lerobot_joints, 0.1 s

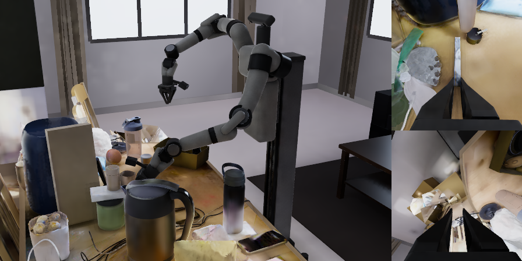R joints -64 92 -74 -104 -28 -40 -52, 306 -384 212, 0 1 -100, 66 75 1, 21. L joints -25 14 -29 -62 24 31 -1, 608 139 14, 64 -18 -74, -35 -93 -8, 13. Camera 913 1703 845, -32 -88 -34, -94 34 0
{"right_j1.pos": -63.8, "right_j2.pos": 91.6, "right_j3.pos": -73.6, "right_j4.pos": -104.0, "right_j5.pos": -27.8, "right_j6.pos": -40.3, "right_j7.pos": -52.0, "right_grip.pos": 24, "left_j1.pos": -24.9, "left_j2.pos": 14.0, "left_j3.pos": -29.1, "left_j4.pos": -62.4, "left_j5.pos": 23.5, "left_j6.pos": 30.6, "left_j7.pos": -1.0, "left_grip.pos": 14}

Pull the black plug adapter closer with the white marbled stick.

{"right_j1.pos": -63.8, "right_j2.pos": 91.6, "right_j3.pos": -73.6, "right_j4.pos": -104.0, "right_j5.pos": -27.8, "right_j6.pos": -40.3, "right_j7.pos": -52.0, "right_grip.pos": 23, "left_j1.pos": -26.1, "left_j2.pos": 11.4, "left_j3.pos": -28.0, "left_j4.pos": -59.2, "left_j5.pos": 21.7, "left_j6.pos": 29.5, "left_j7.pos": -2.2, "left_grip.pos": 0}
